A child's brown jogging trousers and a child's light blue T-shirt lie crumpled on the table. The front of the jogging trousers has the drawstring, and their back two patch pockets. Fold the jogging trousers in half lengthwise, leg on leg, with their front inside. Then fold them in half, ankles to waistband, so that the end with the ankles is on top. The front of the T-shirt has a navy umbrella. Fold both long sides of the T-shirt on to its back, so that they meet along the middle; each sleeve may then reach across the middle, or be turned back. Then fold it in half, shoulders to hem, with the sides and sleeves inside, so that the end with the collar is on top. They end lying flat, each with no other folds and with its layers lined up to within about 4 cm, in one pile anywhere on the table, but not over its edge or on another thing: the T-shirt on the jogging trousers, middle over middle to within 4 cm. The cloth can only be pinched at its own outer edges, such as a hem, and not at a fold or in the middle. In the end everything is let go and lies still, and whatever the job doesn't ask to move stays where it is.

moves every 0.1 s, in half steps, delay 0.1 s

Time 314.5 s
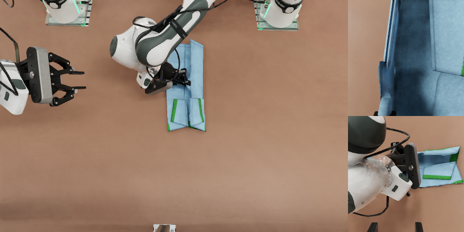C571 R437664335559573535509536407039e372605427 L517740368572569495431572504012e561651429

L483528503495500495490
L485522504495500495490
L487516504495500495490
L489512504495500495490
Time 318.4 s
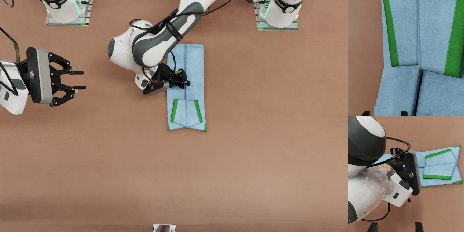C571 R437664335559573535509536407039e372605427 L515744369573568493432573503033e559658430

hold
hold
hold
hold
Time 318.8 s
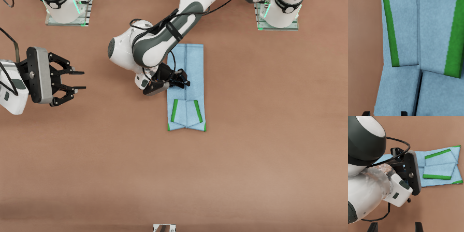C571 R437664335559573535509536407039e372605427 L515744369573568493432573503033e559658430

hold
L480476497
L467462493
L462458496
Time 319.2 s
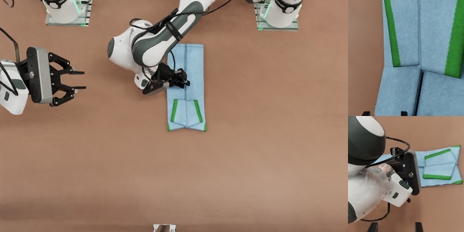C571 R437664335559573535509536407039e372605427 L515742369573568494432573502033e559659430

L467474489505508505500
L481494491509514509500
L494498487514522514500e523396498
L507490485521530522500e544342493
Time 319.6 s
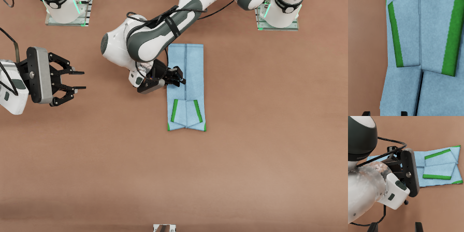C571 R437664335559573535509536407039e372605427 L510738367571571493430571504033e558664430

L523474485528534527500
L541460486530536527500
L552456490532536527500
L556464495530536527500
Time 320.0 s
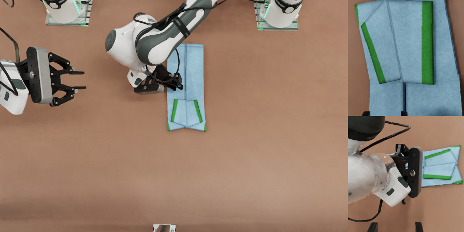C571 R437664335559573535509536407039e372605427 L507737362558581491422558521033e564647427

L553474500532536527500
L551480500530538527500
L549482498528540527500
L546482493524542526500
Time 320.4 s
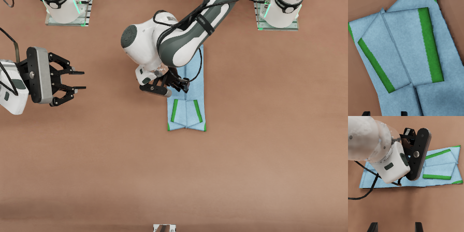C571 R437664335559573535509536407039e372605427 L512731357544589493420543542033e575630425

L544480493524544526500
L542484489522544526500
L541490486522544526500
L537498484520546524500
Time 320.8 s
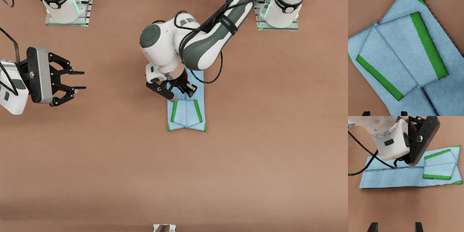C571 R437664335559573535509536407039e372605427 L516729352531595494426528562033e584621424

L533506483517548521500
L527512482515550521500
L523516481513550520500
L524518480513550520500
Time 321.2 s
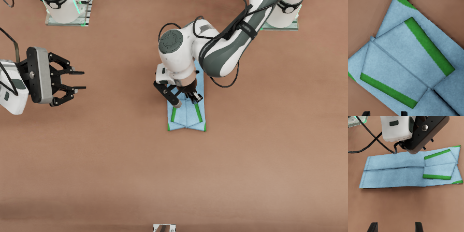C571 R437664335559573535509536407039e372605427 L519729346519598494441516579033e591618422

L524518476513550520500
L524518476513552518500
L523518473513552518500
L521522471512552516500
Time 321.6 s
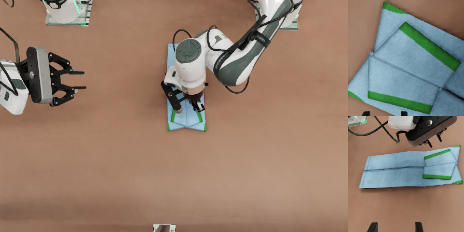C571 R437664335559573535509536407039e372605427 L522731340509599495461508592033e596617419

L518528466510552514500
L510526477507538509500
L505528479507536507500
L502526478507534507500
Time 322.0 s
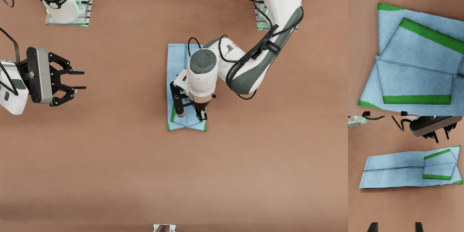C571 R437664335559573535509536407039e372605427 L526733335504600497482504598033e600618416

L500522476505536507500
L500518478505526507500
L500518478503522507500
L500516478503522505500
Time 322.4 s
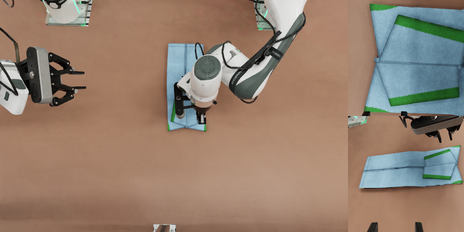C571 R437664335559573534509536407039e372605427 L526735333501600498496502600033e601620413

L500516478503522505500
L500516478503524505500
L502518476503524505500
L502518478503520505500
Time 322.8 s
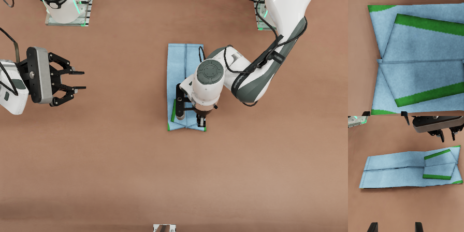C571 R437664335559573534509536407039e372605427 L527736330500600499505501600033e601621412

L501516482501514504500
L498514488502510502500
L497510491502508502500
L497510493502508502500
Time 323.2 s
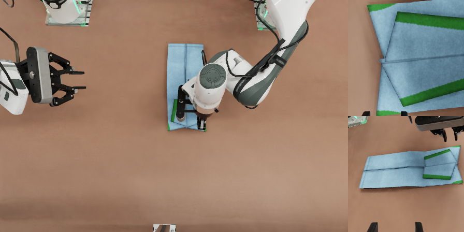C571 R437664335559573534509536407039e372605427 L527737329499600499509501600033e602622410

L497508493502508502500
L499508494
L501508494
L501506496
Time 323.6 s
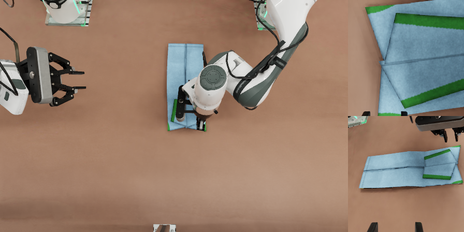C571 R437664335559573535509536407039e372605427 L527738328498600500512500599033e602623410

hold
hold
L498496502
hold
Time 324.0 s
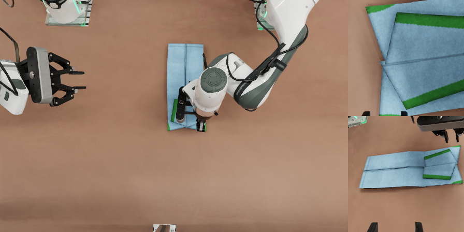C571 R437664335559573535509536407039e372605427 L527739328498600500513500599033e602624409

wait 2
L504498501
L504498501
L504498501
L504498501
L512526490498504498495
L517546481498506498495
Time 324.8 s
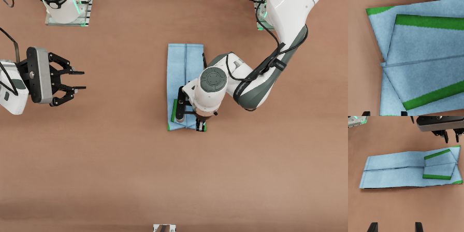C571 R437664335559573534509536407039e372605427 L527738328497600500513500599033e602624409

L518550479498508498495
L511562482
L504560486
L500554488
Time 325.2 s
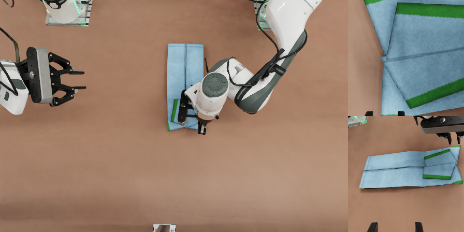C571 R437664335559573535509536407039e372605427 L529744326498600500515500599027e602626407

L498538489
L498532489
L500528488
L500528490
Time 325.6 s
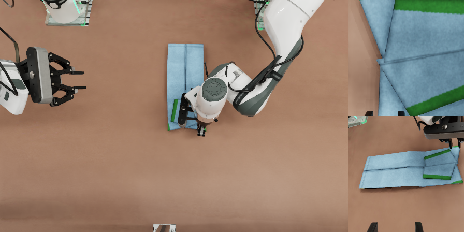C571 R437664335559573535509536407039e372605427 L529750326498600501516499599027e602629405

L500528490
L500528490
L498530489
L498528489
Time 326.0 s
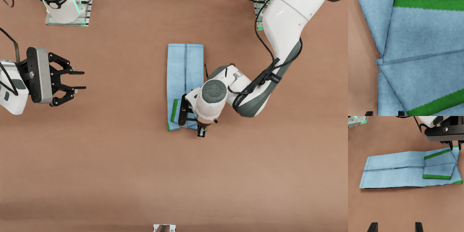C571 R437664335559573535509536407039e372605427 L529753326498600501516499599027e601631405

L498522489
L498516489
L498510489
L498508489
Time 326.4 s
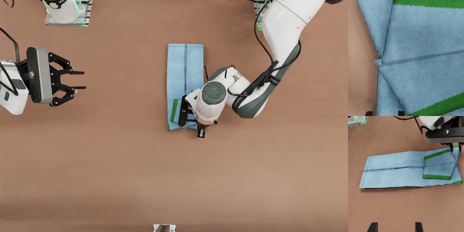C571 R437664335559573535509536407039e372605427 L529755326497600501516499599027e601632404

L497508491
L497506495
L498506498
L498502500
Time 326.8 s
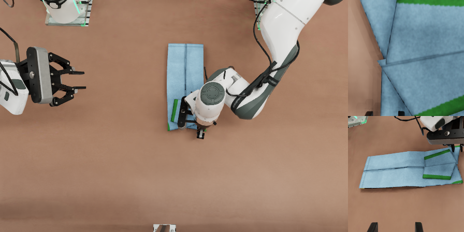C571 R437664335559573535509536407039e372605427 L529756325498600500517500599027e600633404

hold
hold
hold
hold
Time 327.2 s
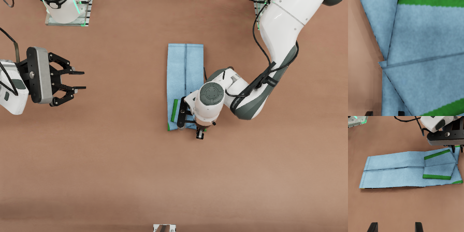C571 R437664335559573535509536407039e372605427 L529756325498600500517501599027e600633404

hold
hold
hold
hold
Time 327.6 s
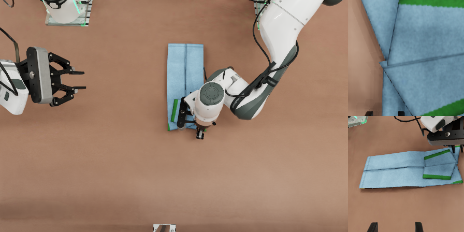C571 R437664335559573535509536407039e372605427 L529756325498600500516501599027e600633404

hold
L502498502502500500473
L501498504502500500473
L501498504502500500473
L501498504502500500488
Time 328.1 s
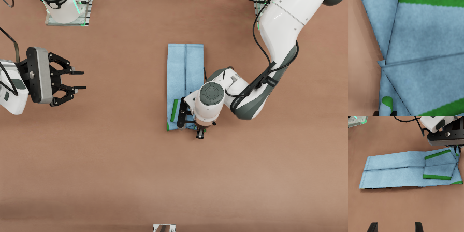C571 R437664335559573535509536407039e372605427 L529756325498600500516501599012e600633404

L501498504502500500488
L501498504502500500489
L501498504
L501498504
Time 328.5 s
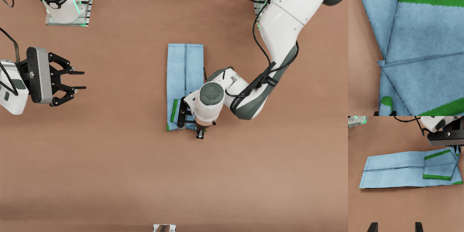C571 R437664335559573535509536407039e372605427 L529756325498600500516501599012e600633404

L501498504
L502498502
hold
hold
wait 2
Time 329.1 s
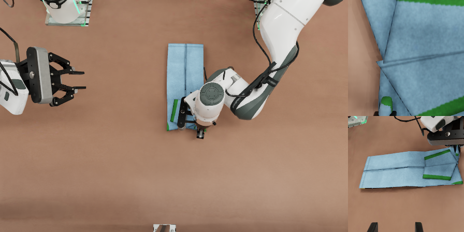C571 R437664335559573535509536407039e372605427 L529756325499600500516500599012e600633403

hold
hold
L499478506488500498490
L500458510476498496490
L501444518462498494490
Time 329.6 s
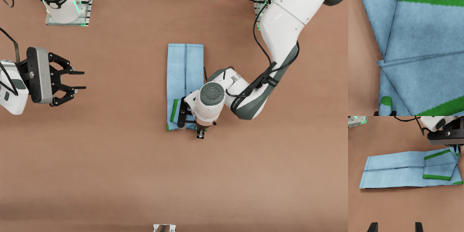C571 R437664335559573535509536407039e372605427 L529755325498600499516501599012e600632404

L505436529451496488490
L512430540445496487490
L515426547443496489490
L516416553442498493490
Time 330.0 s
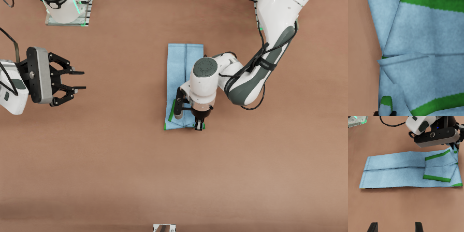C571 R437664335559573535509536407039e372605427 L527747326503597477515522596012e598622413

L517410557444500497490
L516404561445500501490
L514402565445500503490
L511400571447500504490
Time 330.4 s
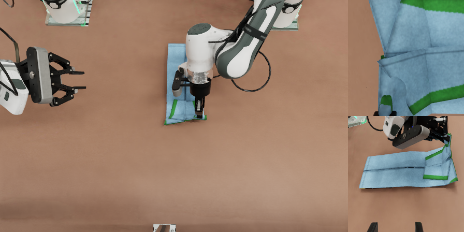C571 R437664335559573535509536407039e372605427 L528736333506586450516549586012e595611427

L508398578449502504490
L511392583451502502490
L510388587451502502490
L511388593457502503490
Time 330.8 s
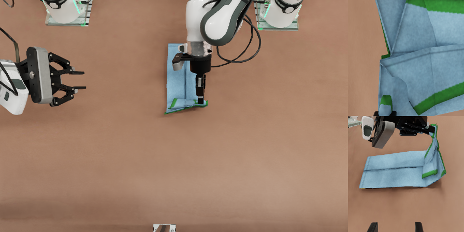C571 R437664335559573535509536407039e372605427 L527722343506570429516570570012e598602441

L511392597461502504490
L509400605469502503490
L509406607475502504490
L507422605481502503490
